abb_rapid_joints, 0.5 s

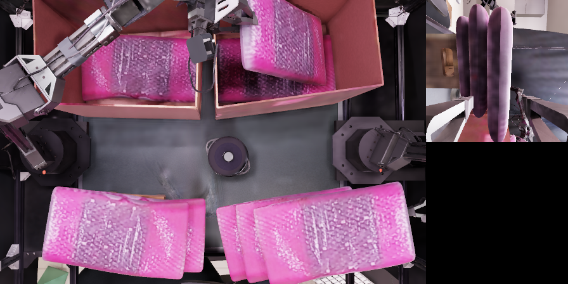R joints 154 7 46 -44 118 64, -160 -501 210, -19 98 1, -1 -1 100, 54. L joints 37 25 -30 -34 56 133, 277 -82 291, -6 -76 -65, -1 -65 76, 30. Camera 8 -2 921, 2 0 -100, -1 -100 0
T_ROB_R: MoveAbsJ [153.8,7.4,46.4,-44.4,118.1,64.4], vmax, fine, tool0;
T_ROB_R: g_MoveTo 53.6;
T_ROB_L: MoveAbsJ [36.6,25.4,-30.4,-34.2,56.5,133.4], vmax, fine, tool0;
T_ROB_L: g_MoveTo 30.4;

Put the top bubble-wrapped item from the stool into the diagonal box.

T_ROB_L: MoveAbsJ [35.9,24.6,-31.4,-36.0,55.6,133.0], vmax, fine, tool0;
T_ROB_L: g_MoveTo 0.0;
